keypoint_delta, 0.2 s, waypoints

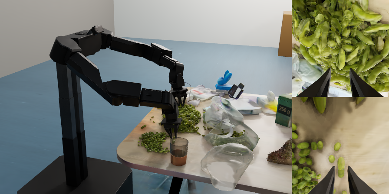R 144 789 1567, 15 99 -4, 95 -15 -27, 22. L 206 722 1851, 19 97 -16, -58 24 78, 33. Camera 818, 0 34 94, 100 0 0

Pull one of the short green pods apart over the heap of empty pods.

R500500500496500501504499499 L500496499498502501503499494
